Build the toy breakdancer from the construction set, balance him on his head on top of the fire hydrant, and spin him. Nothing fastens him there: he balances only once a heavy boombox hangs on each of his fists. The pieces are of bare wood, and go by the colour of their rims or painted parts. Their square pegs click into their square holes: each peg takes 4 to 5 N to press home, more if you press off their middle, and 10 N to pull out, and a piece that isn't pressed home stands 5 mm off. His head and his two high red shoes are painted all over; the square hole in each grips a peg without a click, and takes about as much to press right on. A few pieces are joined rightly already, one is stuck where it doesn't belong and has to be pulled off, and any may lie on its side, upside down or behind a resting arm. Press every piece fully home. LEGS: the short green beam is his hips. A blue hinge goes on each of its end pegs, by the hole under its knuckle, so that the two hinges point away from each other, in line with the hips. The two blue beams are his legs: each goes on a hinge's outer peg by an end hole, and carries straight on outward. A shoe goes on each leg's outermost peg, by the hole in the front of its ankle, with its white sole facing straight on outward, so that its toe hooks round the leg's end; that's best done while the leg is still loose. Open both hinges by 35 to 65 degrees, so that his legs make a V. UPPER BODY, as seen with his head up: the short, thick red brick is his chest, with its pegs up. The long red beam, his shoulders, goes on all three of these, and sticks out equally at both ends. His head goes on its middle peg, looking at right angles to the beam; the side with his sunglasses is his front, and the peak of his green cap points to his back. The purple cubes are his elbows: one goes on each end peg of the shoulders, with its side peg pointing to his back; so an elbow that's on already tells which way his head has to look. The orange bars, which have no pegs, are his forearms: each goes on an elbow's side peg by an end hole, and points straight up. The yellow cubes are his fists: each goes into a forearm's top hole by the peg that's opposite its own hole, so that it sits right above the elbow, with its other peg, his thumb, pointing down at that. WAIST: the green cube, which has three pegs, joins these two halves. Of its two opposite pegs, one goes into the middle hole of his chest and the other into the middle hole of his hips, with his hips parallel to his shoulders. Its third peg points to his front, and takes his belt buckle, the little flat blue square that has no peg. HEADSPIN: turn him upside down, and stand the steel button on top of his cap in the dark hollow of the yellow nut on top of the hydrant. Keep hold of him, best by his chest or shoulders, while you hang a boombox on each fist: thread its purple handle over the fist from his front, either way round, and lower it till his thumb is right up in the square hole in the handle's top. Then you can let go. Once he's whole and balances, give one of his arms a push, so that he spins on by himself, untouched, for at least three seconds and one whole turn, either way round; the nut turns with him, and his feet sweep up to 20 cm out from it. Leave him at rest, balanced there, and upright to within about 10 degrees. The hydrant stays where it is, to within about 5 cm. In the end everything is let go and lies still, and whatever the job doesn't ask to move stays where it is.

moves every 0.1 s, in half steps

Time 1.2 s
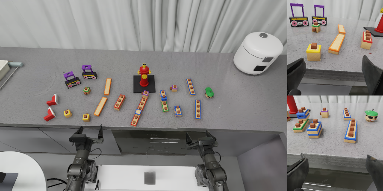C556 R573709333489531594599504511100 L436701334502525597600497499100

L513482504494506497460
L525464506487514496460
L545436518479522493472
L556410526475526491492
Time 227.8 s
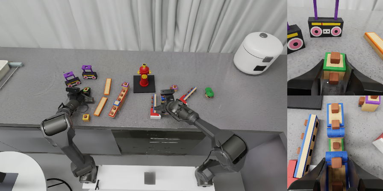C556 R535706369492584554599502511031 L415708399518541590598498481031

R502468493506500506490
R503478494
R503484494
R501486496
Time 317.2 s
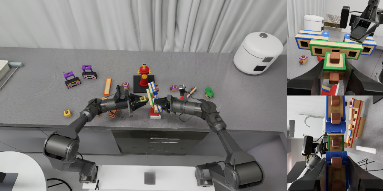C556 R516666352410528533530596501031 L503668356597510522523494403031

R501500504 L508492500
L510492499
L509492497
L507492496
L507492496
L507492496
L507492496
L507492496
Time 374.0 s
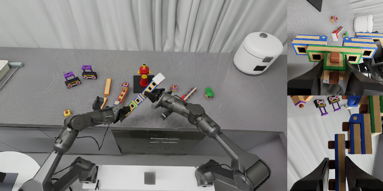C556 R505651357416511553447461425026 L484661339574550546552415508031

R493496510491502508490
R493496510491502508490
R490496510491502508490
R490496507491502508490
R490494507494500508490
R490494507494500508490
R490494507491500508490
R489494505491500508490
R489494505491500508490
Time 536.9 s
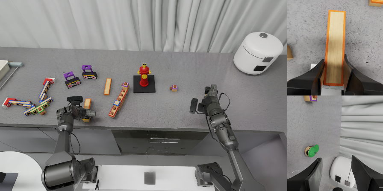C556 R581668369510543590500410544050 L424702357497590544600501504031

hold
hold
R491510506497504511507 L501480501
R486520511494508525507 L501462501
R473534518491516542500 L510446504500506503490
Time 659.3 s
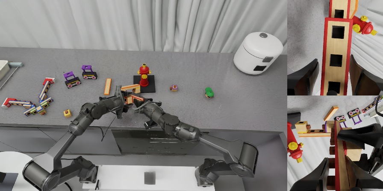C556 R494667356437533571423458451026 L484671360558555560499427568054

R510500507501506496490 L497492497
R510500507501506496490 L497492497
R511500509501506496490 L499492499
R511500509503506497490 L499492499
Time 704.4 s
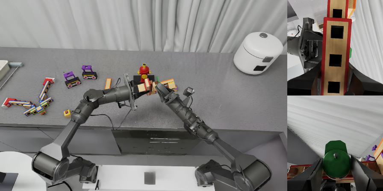C556 R517642360431469566495592538046 L505643355594510532475460588031

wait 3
R499500501
R498500507
R497500506
R497500506
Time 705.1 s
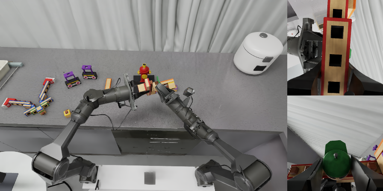C556 R517641359431468566494592538046 L505643355594510532475460588031

R496502507
R496502507
R491502506499498499490
R489502505
R486502505499496499490
R486502505
R487502504
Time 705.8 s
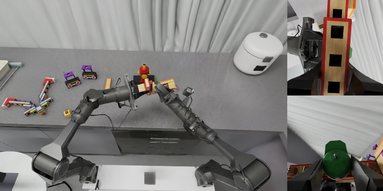C556 R516642359431469565494593537046 L505643355594510532475460588031

R490500504
R491500503
R491500503
R493500504
R491500503
R491500503
R491500503
R491500503
R491500503
R494500503
R493500501
R493500501
R493500501
R493500501
R493500501
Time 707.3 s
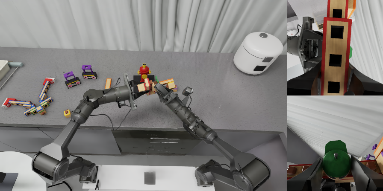C556 R516642360431469565494593537046 L505643355594510532474460588031

R494500500
R497498500
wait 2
R499498501
R500496503
R501496504
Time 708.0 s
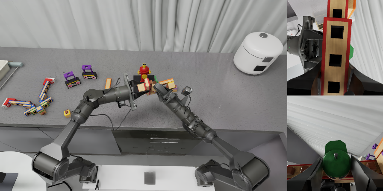C556 R515642360430470565494593537046 L505643355594510532474460588031

R503494503
R501496504
R501498504
R503496503
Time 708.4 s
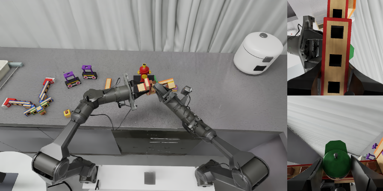C556 R515642360430470565494593537046 L505643355594510532474460588031

R501496501
R500498500
hold
hold
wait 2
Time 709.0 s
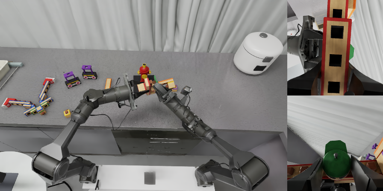C556 R515642360430470565495593537046 L505643355594510532474460588031

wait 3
R493504493500496497490 L503500497
R486510488499494496490 L506498494500504497490
R479514484500490494490 L509498492
R475516483499490493490 L510496490499506496490
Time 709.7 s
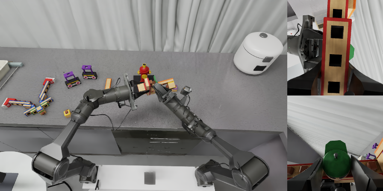C556 R514642360429470564494593537046 L505643355594509532474461588031

R476516484499490493490 L510496490499506499490
R476518484499490493490 L511496492499506499490
R471520481500488492490 L513494490499506496490
R468522478499488490490 L514494489499508496490
R468522478499488490490 L514494489499508496490
R464524477499486490490 L516494488499508496490
R459528475499484487490 L517494486499508496490
R461526474500484489490 L517494486499508496490
R462526475499486490490 L517494486499508496490
R462526475499486490490 L517494486499508496490
R461526474500484489490 L517494486499508496490
R461526474499484490490 L517492486497508494490
R462526475499486490490 L517492486497508494490
R462526475499486490490 L517492486499508496490
R461526474499484490490 L517492486499508496490
R461526474499484490490 L517492486497508494490
R462526475499484490490 L517492486497508494490
R462526475497486489490 L517494486497508497490
R462526475497488489490 L517492486497506497490
R461526474499488487490 L517492486497506497490
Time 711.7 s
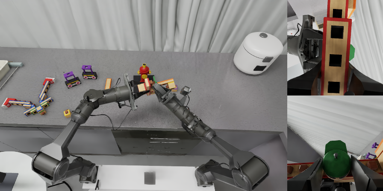C556 R514643360429471564495593537046 L505643355594510532474461588031

R461526474499490487490 L519492485
R461524474497488489490 L519490485500506497490
R462522472497486489490 L519488485500506497490
R462522472497486489490 L519488482499506496490
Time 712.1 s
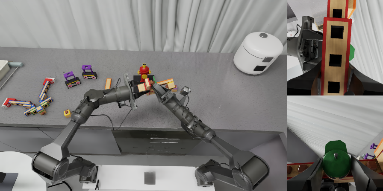C556 R514643360430472565497593537046 L505644356594511533473461588031

R462522472499486490490 L519488482499508496490
R462520470499486490490 L519488482500508494490
R462520470499484490490 L519488482500508494490
R462520470500484489490 L519488482499508496490
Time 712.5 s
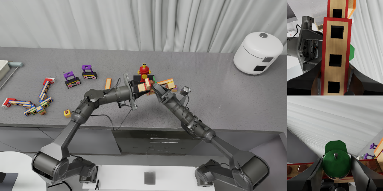C556 R514643361430472566497593536046 L505644356594511533473461588031

R462520470500484489490 L519488482499508496490
R471514475500488492490 L514488483500506497490
R478510480500492494490 L512490486
R483508483501492496490 L510490487501504499490
R486506483501494496490 L509490489
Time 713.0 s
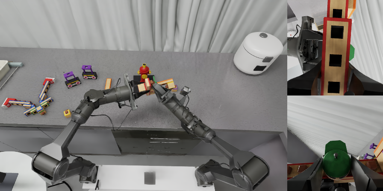C556 R514643361430472566497593536046 L505644356594511533473461588031

R489502486 L507490490
R495500489501496499490 L504492490501502499490
R499498490500498500490 L503494492
R502496493 L502494493503500500490
R503496494500500500490 L502494493
R502496493 L500494494
R502496493 L500494494
R502496493 L500494494
R502496493 L500494494
R502496493 L500494494
R502498493 L500494494
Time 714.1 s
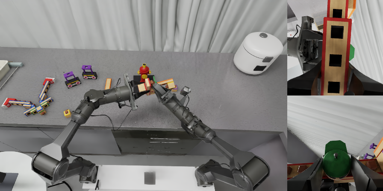C556 R514643360430472566497593536046 L505644355594511533473461588031

R500498494 L501496496
R500500494 L500496497
R499500496
R500502497
R504502499 L499498501
R507500502500502500490 L494496506503496500490
R508500503 L493494507
R511500503 L491492508
R508500503 L491492508
R507500502 L491492508
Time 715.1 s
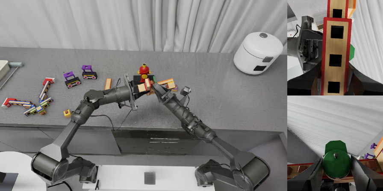C556 R514643360430472566496593536046 L505643355594510533473460588031

R507500502 L491494508
R507500502 L491494508
R507500502 L491492508
R507500502 L491494508
R507500502 L491494508
R507500502 L491492508
R507500502 L491492508
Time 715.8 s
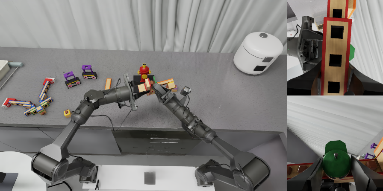C556 R514642360430472565497593536046 L505643355594510533473460588031

R507500502 L493492510503494500490
R506500503 L493492510503494500490
R506500503 L493492510503494500490
R506500503 L490494510
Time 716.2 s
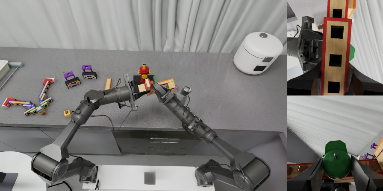C556 R514642360430472565497593537046 L505643355594510533473460588031

R506502503 L490494510
R506500503 L490494510
R506500503 L490494510
R504500501 L490492510
R506500503 L491494508
R506502503 L493494507
R506502503 L493494507
R506500503 L494494508
R506502503 L494494508
R506502503 L494494508
R506502503 L493494507
R506502503 L493494510
R503502503 L496494507
R500504500 L497496506
R500504500499502501525 L497496506
R500504500499500501525 L496496507
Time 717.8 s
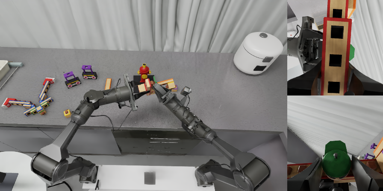C556 R514642360430471566497593537058 L505643355594511534473459587031

R500504500499500501521 L496496507
L497496506
R499504501 L496496504
R499504501 L496496504
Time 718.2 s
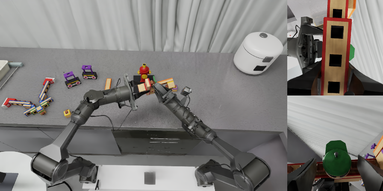C556 R514642360430471566496593537070 L505643355593510534473459587031

R497504500 L497496503
R499504501 L499498504
R499504501 L497498506
R497504500 L496498504
R497504500 L497498503
R497504500 L499498504
R497504500 L499498504
R497504500 L499498504
R497504500 L497498506
R497504500 L497498506
R497504500 L497498503
R497504500 L497498503
L499498504
L499498504
L499498504
L497498503
L497498503
L497498503
L497498503
L497498503
hold
R519510485
R536518468
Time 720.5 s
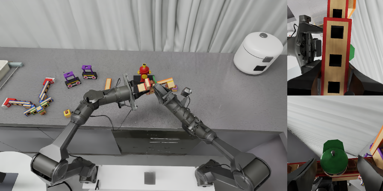C556 R515644359430472566497593535070 L505643355593510535472459587031

R568520467500508497500
R591516476503518494500
R600512503504528490500
R600512529503536489500
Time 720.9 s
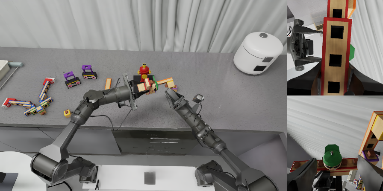C556 R530646356437472573503593538070 L505643355593510535472459587031

R601514541502542487500
R604516544499544487500
R605516540497546486500
R608516535497546486500
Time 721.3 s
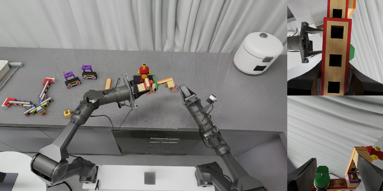C556 R547647363455474585517591537070 L505643355593510535472459587031

R610518527496546484500
R611518523495546486500
R610520516495546486500
R610520511495546486500
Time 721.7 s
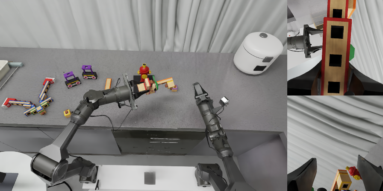C556 R565649366476477594532590530070 L505643355593510535472459587031

R612520503493546487500
R612518498492548489500
R612518492492548489500
R612520486490548490500
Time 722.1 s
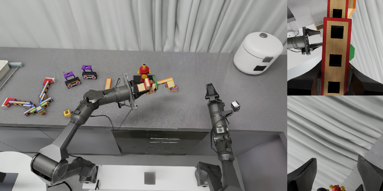C556 R583651365499480598546587519070 L505643355593510535472459587031

R609522484487546490500
R605526485485544490500
R598532492479540487500
R589538497473538484500
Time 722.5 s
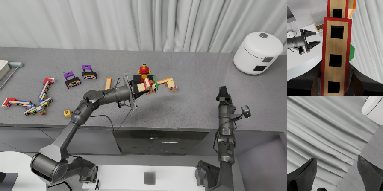C556 R600654362521486597553585501070 L505643355593510535472459587031

R578542508466532482500
R572542517462528481500
R570542521461526482500
R568546521458524482500
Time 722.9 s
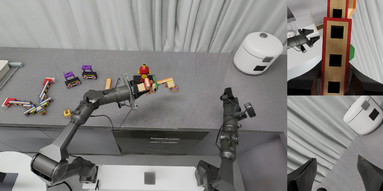C556 R610661364533501594561576478070 L505643355593510535472459587031

R566546517458522482500
R566544511458522482500
R548528507470516490500
R530514502483510494500
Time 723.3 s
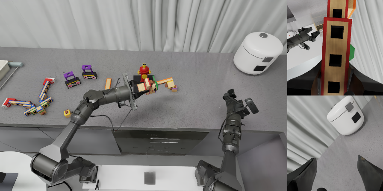C556 R618668366542516589563565458070 L505643355593510535472459587031

R516504502493504498500
R510498502
R510498502
R510498502
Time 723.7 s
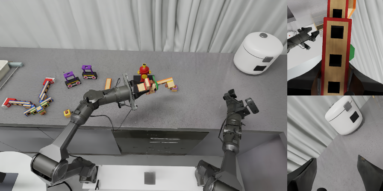C556 R618668365543517589563565457070 L505643355593510535472459587031

R510496502
R510496502
R510496502
R510498502
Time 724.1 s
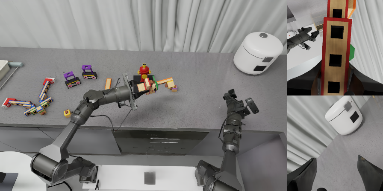C556 R618668366543517589563565457070 L505643355593510535472459587031

R510498502
R510498502
R510498502
R510496502
R507498502
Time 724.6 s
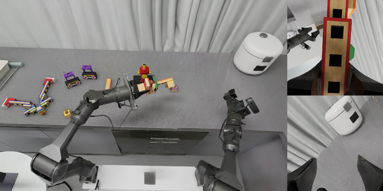C556 R619668366543517589563565457070 L505643355593510535472459587031

R507498502
R506498500
R506498500
R506498500
R506498500
R506498500
R506500500
R503500500
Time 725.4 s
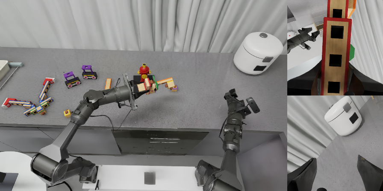C556 R619668366543518588563564456070 L505643355593510535472459587031

hold
hold
R520514500486506494500
R538528502475512488500
